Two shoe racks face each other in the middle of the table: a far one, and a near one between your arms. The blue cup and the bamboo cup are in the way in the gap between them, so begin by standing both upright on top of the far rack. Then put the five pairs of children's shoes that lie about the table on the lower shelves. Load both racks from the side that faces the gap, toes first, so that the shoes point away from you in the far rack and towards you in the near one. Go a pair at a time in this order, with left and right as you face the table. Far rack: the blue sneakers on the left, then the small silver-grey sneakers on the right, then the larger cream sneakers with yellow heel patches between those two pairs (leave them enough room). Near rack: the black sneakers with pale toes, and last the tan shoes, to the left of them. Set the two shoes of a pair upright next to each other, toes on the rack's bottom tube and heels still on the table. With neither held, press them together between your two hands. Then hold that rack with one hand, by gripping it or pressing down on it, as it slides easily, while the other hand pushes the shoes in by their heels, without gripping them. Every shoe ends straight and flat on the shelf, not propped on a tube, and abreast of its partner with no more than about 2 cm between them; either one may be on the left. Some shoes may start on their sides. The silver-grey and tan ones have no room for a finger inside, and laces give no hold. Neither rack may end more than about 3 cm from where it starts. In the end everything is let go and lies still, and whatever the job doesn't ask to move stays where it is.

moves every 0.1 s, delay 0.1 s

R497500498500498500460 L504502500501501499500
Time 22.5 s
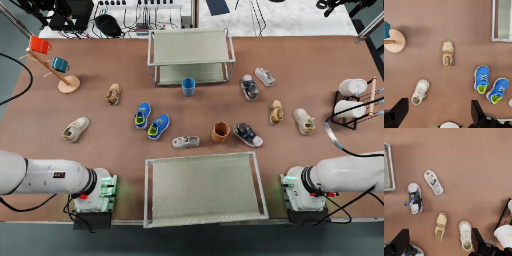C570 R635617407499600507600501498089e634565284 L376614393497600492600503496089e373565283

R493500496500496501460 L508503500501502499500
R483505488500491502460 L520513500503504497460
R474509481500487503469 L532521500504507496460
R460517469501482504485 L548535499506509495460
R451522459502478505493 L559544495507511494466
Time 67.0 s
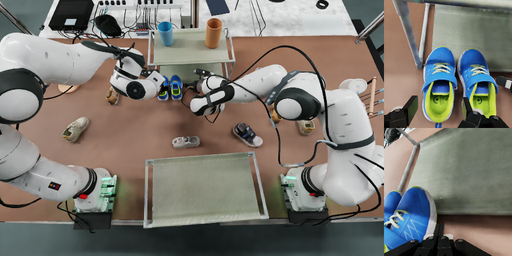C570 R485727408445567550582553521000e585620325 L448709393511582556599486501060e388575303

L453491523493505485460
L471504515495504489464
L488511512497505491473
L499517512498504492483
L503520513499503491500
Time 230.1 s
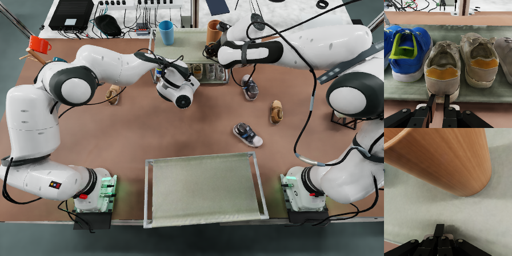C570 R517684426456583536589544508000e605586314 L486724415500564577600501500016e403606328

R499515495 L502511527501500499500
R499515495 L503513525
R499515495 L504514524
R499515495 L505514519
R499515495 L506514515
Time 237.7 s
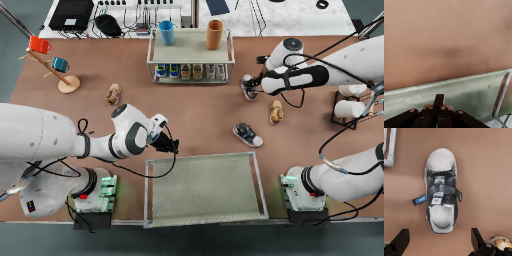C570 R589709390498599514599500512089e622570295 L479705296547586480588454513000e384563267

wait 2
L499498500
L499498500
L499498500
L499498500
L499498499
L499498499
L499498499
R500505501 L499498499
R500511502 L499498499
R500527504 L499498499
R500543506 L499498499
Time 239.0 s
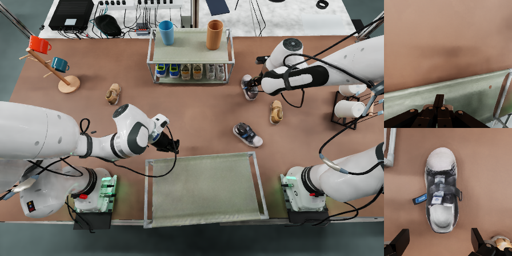C570 R589710390499599513599500512089e621570296 L479706296547586480588454512000e386563268

R499550509 L499498499
R499552510 L499498499
R499543511 L499498499
R498533512 L499498499
R498520512
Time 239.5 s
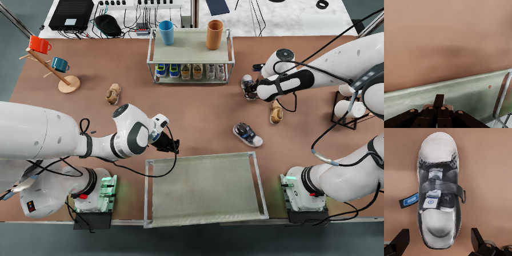C570 R589724389499599512599499513089e618575304 L479706296547586480588454512000e385563267

R499511511 L498500499
R499506509 L497501499
R499505508 L498501499
R500505507501500501460
R500505507501500501460
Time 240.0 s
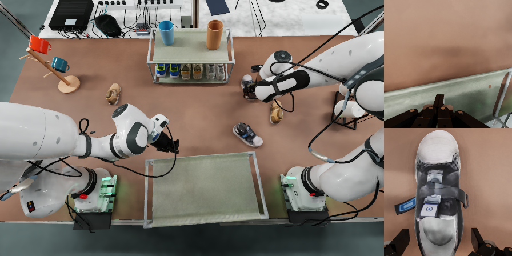C570 R588726391499599513599499513088e617577307 L479705296547586480588454512000e385563267

R500505506501499501460
R499505504501499501460
R499505502500499501460
R499505501500499500460
R499505500499499500460
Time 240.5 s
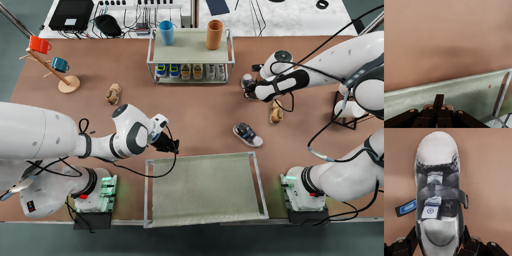C570 R589726392498599514599500512063e617577308 L479705296547586480588454512000e385563267

R499505499
R500505499
R500505498
R500504498
R500501498
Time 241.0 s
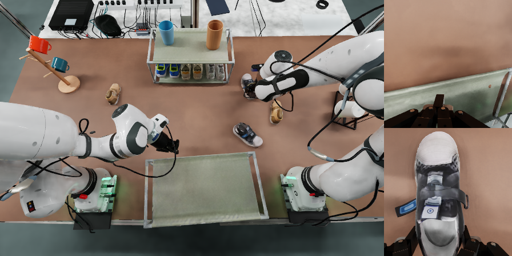C570 R588726393498599514599500513063e617577308 L479705296547586480588454512000e385563267

R500497498
R500486498
R500475498
R500463498
R500453498
R500451496
R501454494
R502463491
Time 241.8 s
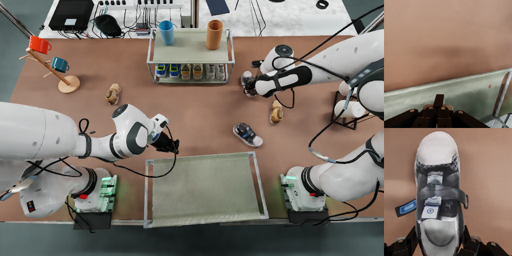C570 R588720395498599513599500513063e618576306 L479705296547586480588454512000e385563267

R503472491
R503478490
R503481490
R503481490
R503481490
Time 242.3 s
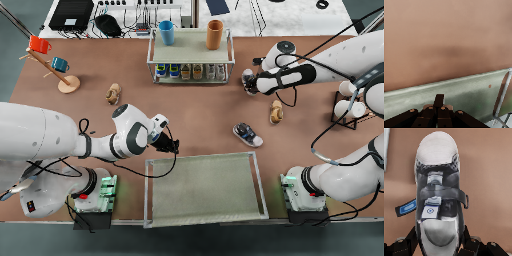C570 R588717395498599513599500513063e619574303 L479705295547586480588454512000e385563267

R502481491
R502481493
R501484496
R500489499
R499496501
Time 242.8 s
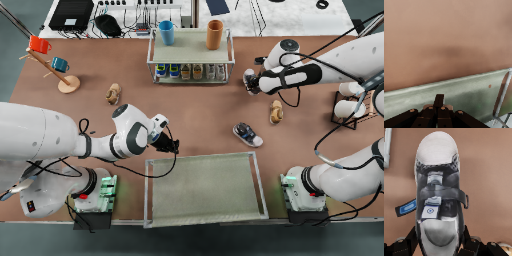C570 R589713392498599513599500513063e620572300 L479705295547586480588454512000e385563267

R499501502
R499504503
R499504503
R499504504
R499504504
R500504504
R500504504
R500504504
R499502504
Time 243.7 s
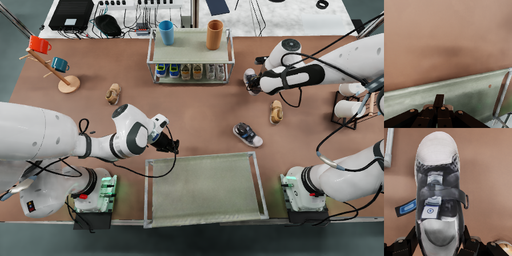C570 R589712391498599513599500513063e621571298 L479705295547586480588454512000e385563267

R498501505
R498500505
R498500504
R499500502
hold
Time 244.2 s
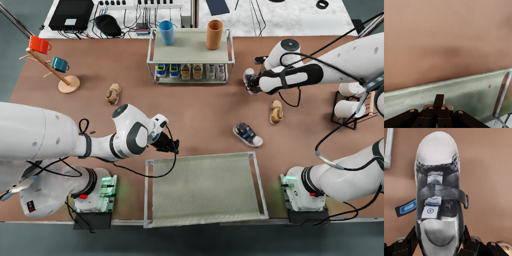C570 R588713392498599513599500513063e620572299 L479705296547586480588454512000e385563267

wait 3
R500494499500498500490
R500489498500497500490
R498477493499491499490
R497466486499486498490
R491456468497476497490
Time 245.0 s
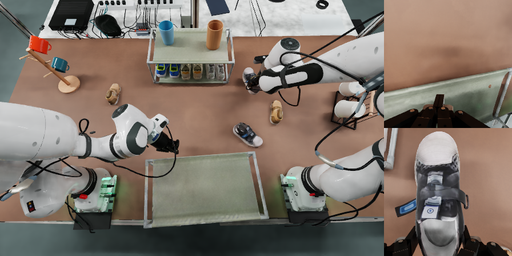C570 R588711393498599513598500518063e620571298 L479705296547586480588454512000e385563267

R486449453496469496490
R479452436496462495490
R476459423496457495490
R474470417496455496490
R474479416496454496490
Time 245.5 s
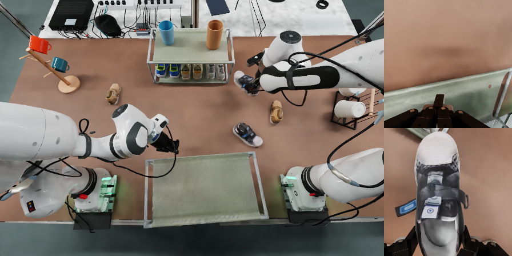C570 R578698379498600508581497559063e624566285 L479705296547586480588454512000e385563267

R474486420496454497490
R474491425495454497490
R472495430495454497490
R471497435495453498490
R469500439496453499490
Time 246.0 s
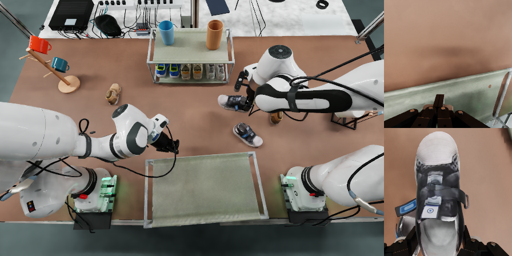C570 R564695353498600501531500595063e626563273 L479705296547586480588454512000e385563267

R468502442495454499490
R468504447495454500490
R466507451495454501490
R464511457494454501490
R461515461494454501490
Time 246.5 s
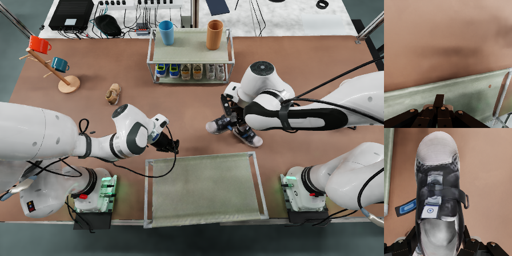C570 R546696332498600493464505593063e623564272 L479705296547586480588454512000e385563267

R457519468493454502490
R454522472493454503490
R453525477492454504490
R452527480492454504490
R452531484492454505490
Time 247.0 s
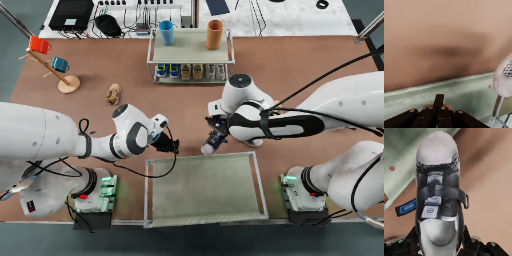C570 R530703321498599485417507555063e613567278 L479705296547586480588454512000e385563267

R452534487492454506490
R458538489492458507490
R464540491492462507490
R475537493494471506490
R484532494495478505490
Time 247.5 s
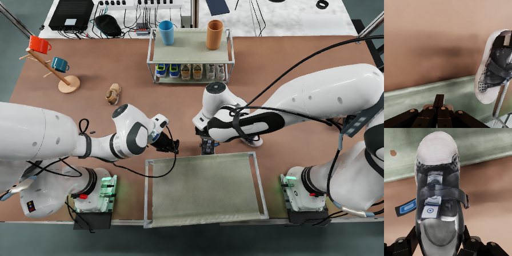C570 R515717316500597477400501503063e599575289 L479705296547586480588454512000e385563267

R492525495497487503490
R497519494498493502490
R499513495499497501490e498507514
R500510495e500505512
R502505497
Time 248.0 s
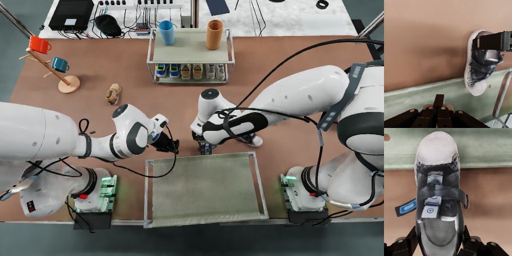C570 R513725314500597474400498493063e594580294 L479705296547586480588454512000e385563267

R503503499
R503503499
R503503499
R503503499
R504503499
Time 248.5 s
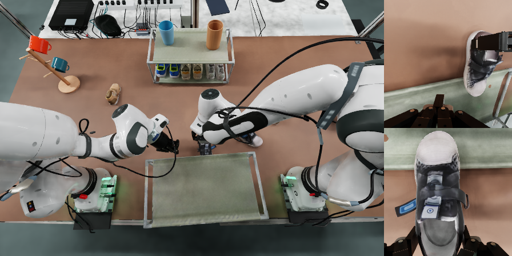C570 R513726314499597474400497492063e594580295 L479705296547586480588454512000e385563267

R504503499
R504503499
R503503499
R503503499
R503503499
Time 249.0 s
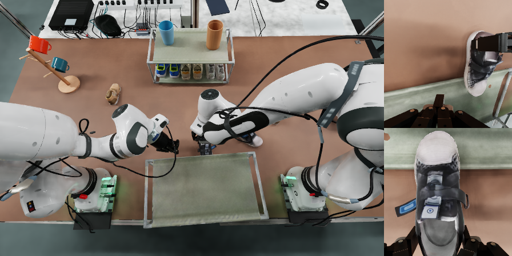C570 R513726314500597474400497491063e594581296 L479705296547586480588454512000e385563267

R503503499
R503503499
R503503499500500499514
R503503499499500499511
R503503499499500499511
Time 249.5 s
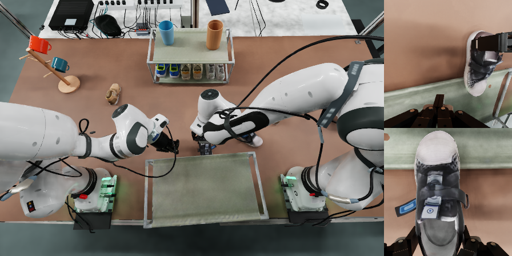C570 R513726314500597474400498492066e594581296 L479705296547586480588454512000e385563267

R502502499500500499506
R499497501
R497493503
R497492503
R497492502
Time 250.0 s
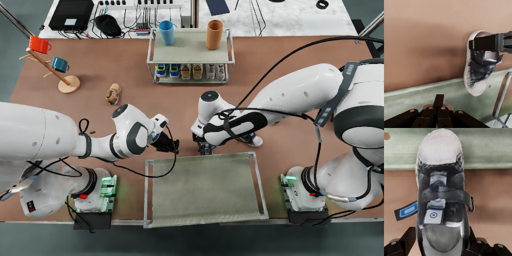C570 R514728314501596474400499492074e594582297 L479705296547586480588454512000e385563267

R498492502
R499493501
R501495500
R502492500
R503489500
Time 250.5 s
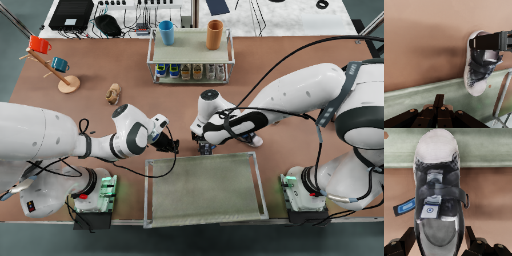C570 R513727315500597475400498492074e594581297 L479705296547586480588454512000e385563267

R503477504
R503467507
R505463509499504499500
R507464509498507499500
R515469510497517498500
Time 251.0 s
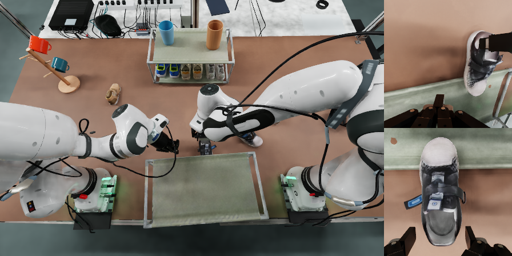C570 R513716317501597476400499494074e599577293 L479705296547586480588454512000e385563267

R521473510495525497500
R533476512494534496460
R542477513493540495460
R549478513492543494460
R553479512492545494460
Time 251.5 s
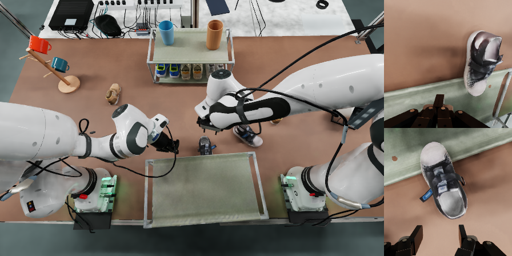C570 R521707323497596472405505529048e606572289 L479705296547586480588454512000e385563267

R554480510491545493460 L502497502500499501500
R554482508491545493469 L505494503499498501500
R553483506490545492485 L516490509497494502540
R552485506490545492500 L526488515495491503540
R552486505489544492500 L542489523492487505540
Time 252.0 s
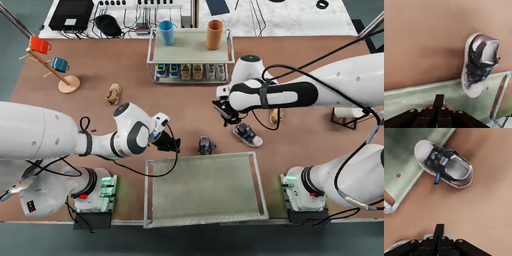C570 R541700330490594467438520576000e616567282 L481703297547586481588456516007e386564268

R551487504488544492500 L555494529489484506540
R551488503487544492500 L569502537487482508540
R550488503487544492500 L578511543485481509540
R549489502486544491500 L584518547484481510539
R548489501486544491500 L586523549484481510527
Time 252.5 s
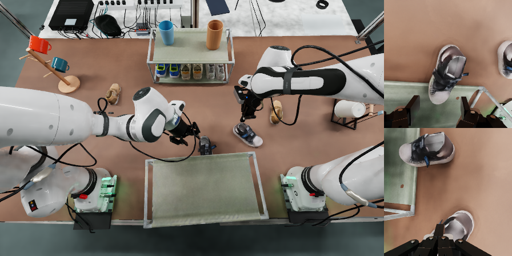C570 R561696334483591462491537592000e625564277 L502696308546587480584465541069e395567273

R547490500485543490500 L586526551484481510514
R546491499485543490500 L585526551485482510500
R544492499484543490500 L582527548486483510500
R543494499484542490500 L579527546486485509500
R541495498484541489500 L573528542487487508500
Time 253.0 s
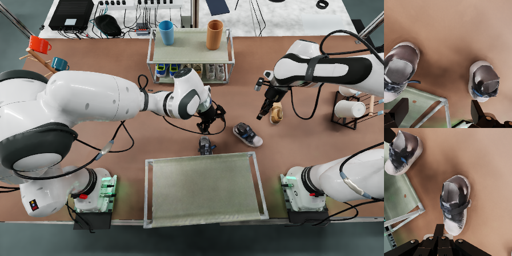C570 R580693336476587457547550573000e630563273 L531698325542587475572484567089e417581287

R540497497483541489500 L568530539489488508500
R537499496482540488500 L558533532491492507500
R535501495482540487500 L551534525493495505500
R526504495483536488500 L537532516496498504500
R519507495484532489500 L526530509498500503500
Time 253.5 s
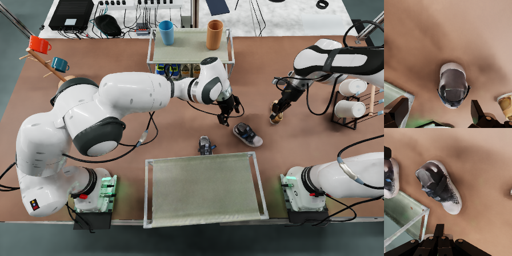C570 R595692335467582453583549526000e633563273 L552704338541586470562498579089e432600297

R508509495487523492500 L515523503
R500510497490516495500 L508517499
R496509499494509498500 L504512497500502502500
R495508501496506500500 L502510496500502502500
R495507502497504502500 L501511496500503502500
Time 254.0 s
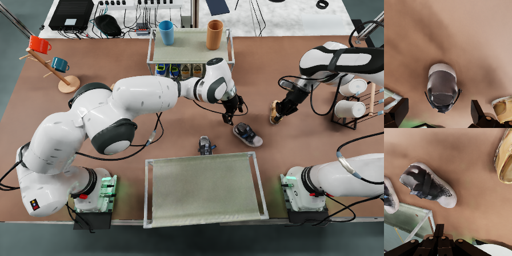C570 R599693333465580452592540499000e634563273 L557708340541586469561499579089e436609300

R495506502498503502500 L501511497
R495506503498502503500 L502510498
R495506503499502503500 L502507499
R496506503499502502500 L501503499
R498504503
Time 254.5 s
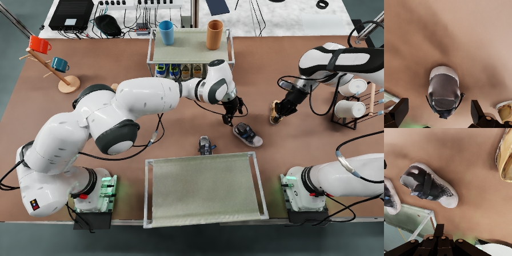C570 R598694333463579451591541496000e633563275 L557712339539586468562501578089e437611300

R500503504 L499497500
R500501504 L499497500
R500499504 L498498500
R499499503 L498499500
R499499502 L498499499
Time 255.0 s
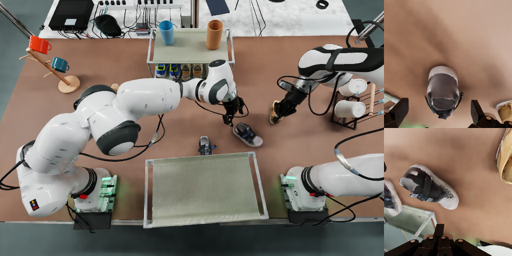C570 R598695334462578451591541495000e633563276 L557711340539587469563500578089e437611300

L498499499e501497495
L498499499
L499498498
L502496497
L502496497
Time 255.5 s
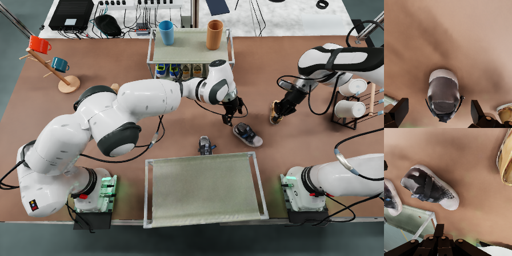C570 R598695334462579452591542496000e633563276 L557712340537588469563500578089e438611299

L501497498
L500498499
hold
hold
hold
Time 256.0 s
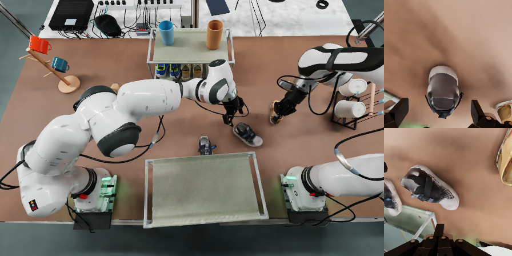C570 R598695334462579452591542496000e633563276 L557711340539587468562500578089e438611299

hold
hold
L500504498
L501507497
L505516494
L510525492
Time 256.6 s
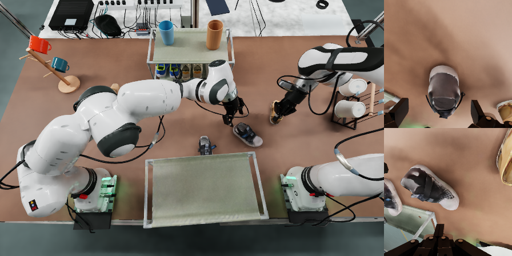C570 R598695334462579452591542496000e633563276 L557711339539586468563501578089e438612298

L515534490
L520541490
L522539493
L524534497
L522526500501498498500
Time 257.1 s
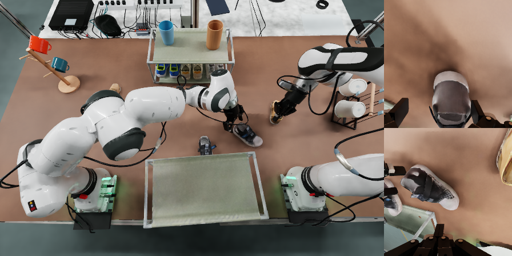C570 R598695334462579452591542496000e633563276 L559721333536587467564502577089e441616297

L521519503501498498500
L518513505500497498500
L515508506500497498500
L513507506500497498500
L512506505500497498500
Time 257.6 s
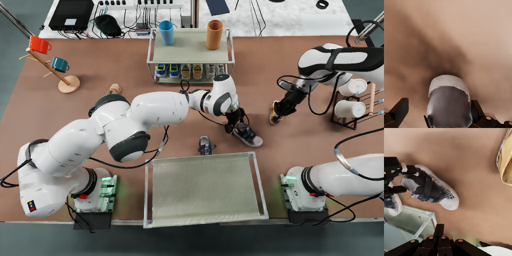C570 R598695334462579451591542496000e633563276 L561726332537587467564501576089e443621297

L512506505500497498460
L512506505500497498460
L511505504500497498460
L509504503499498499460
L506501502499498499460
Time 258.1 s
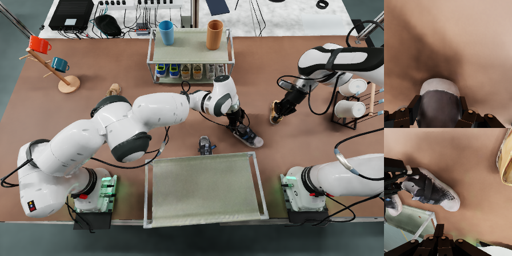C570 R598695334462579452591542496000e633563276 L564727333538587469563500578058e443623297

L502501502500499500460
L499500502500500500460
L498500501
L498500501
L498500501
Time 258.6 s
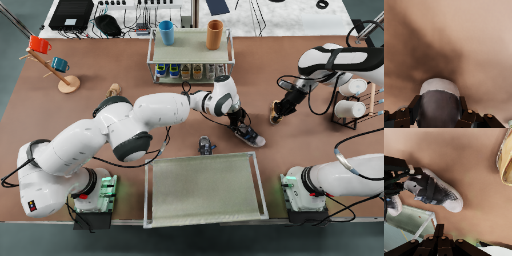C570 R598695334462579451591542496000e633563276 L565727333540586468562500578058e443624298

L498500501
L498496501
L498493501
L498482501
L498471500
L497460500
L495453498
L492457497
L489465496500501503490
L487478496500501504490
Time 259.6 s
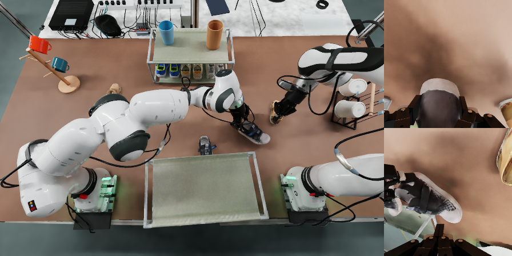C570 R598695334462579452591542496000e633563276 L568716334542585469562498578058e442621298

L486487496500501504490
L485492496500500504490
L486493496500500504490
L486493496500500504490
L487492497500501503490
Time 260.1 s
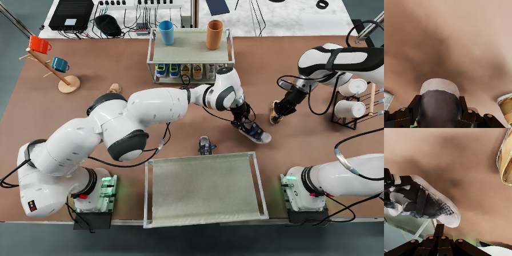C570 R598695334462579452591542496000e633563276 L567714334541585469562499579058e442618297

L488492496500501503490
L489494496
L492498496
L496502497
L499504497
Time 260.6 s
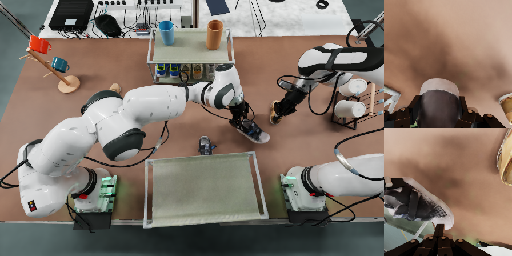C570 R598695334462579452591542496000e633563276 L564711334539586468563500578058e441615297

L502504499
L503503501
L504501502
L504501503
L504501503
L504501502
L504501502
L504501502
L504501502
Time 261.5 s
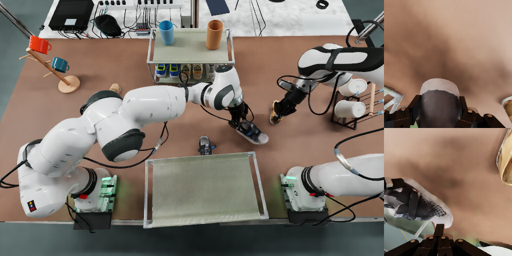C570 R598695334462579451591542496000e633563276 L563712333538587468563501578058e441614296

L504501501
L504501501
L503501501
L503501500
hold
